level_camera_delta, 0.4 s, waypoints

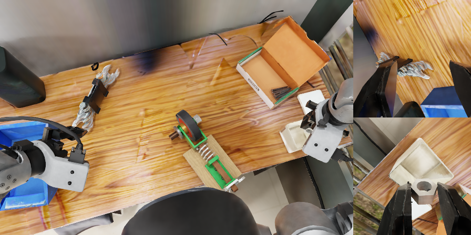R 292 607 174, -1 100 -1, -89 0 45, 26. L -191 553 124, 39 82 41, -29 53 -79, 55. Camera 698, 0 95 31, 100 0 0

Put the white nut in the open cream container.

R503517501500501499474 L500500500500500500501
